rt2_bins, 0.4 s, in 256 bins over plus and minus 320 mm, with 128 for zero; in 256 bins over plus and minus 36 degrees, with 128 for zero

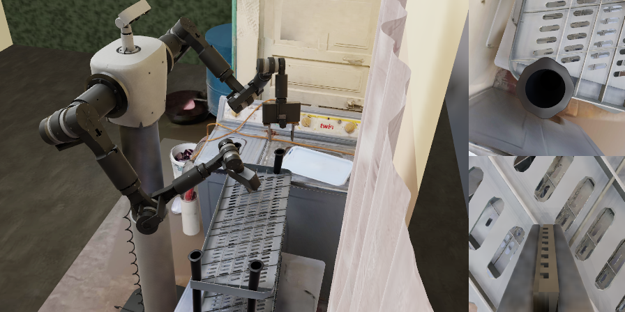R 501 -41 533, 20 38 -90, 90 -43 1, 0. L 576 106 699, 13 -29 -95, -91 -41 0, 80. Camera 963 -1469 1715, -29 77 -56, 94 35 0

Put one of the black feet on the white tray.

0 128 128 128 128 128 128 255 128 128 119 128 128 128 0
